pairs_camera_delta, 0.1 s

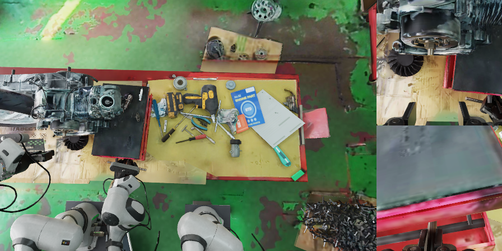R -293 162 1256, 1 -57 82, 96 23 15, 11. L -526 104 937, 16 -9 98, 98 -6 -17, 48. Camera 1332, 0 -18 -98

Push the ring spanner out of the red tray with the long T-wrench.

R: position x=-4 y=+4 z=+1 rotation rx=-1.6 ry=-1.0 rz=+0.6 grip=-11 | L: rotation rx=+0.0 ry=-0.1 rz=+0.0 grip=-1
